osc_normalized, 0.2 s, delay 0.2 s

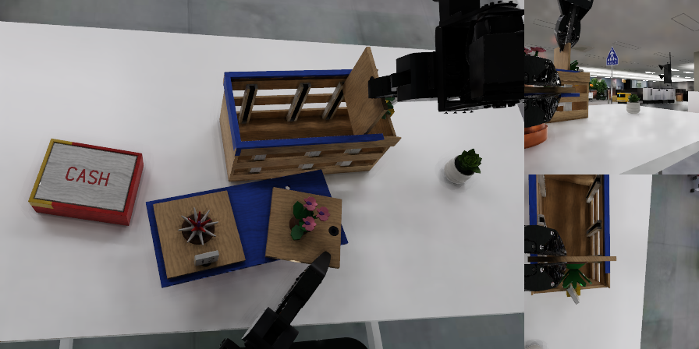R 544 -109 210, 49 2 -87, 6 -100 1, 7. L 318 -18 82, 73 -68 0, 1 0 -100, 7. Camera 151 209 735, 43 -20 -88, -10 -98 17

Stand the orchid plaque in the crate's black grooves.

[0.015, 0.002, -0.104, -0.004, 0.017, 0.000, 1.00, 0.000, 0.000, 0.000, 0.000, 0.000, 0.000, 1.00]
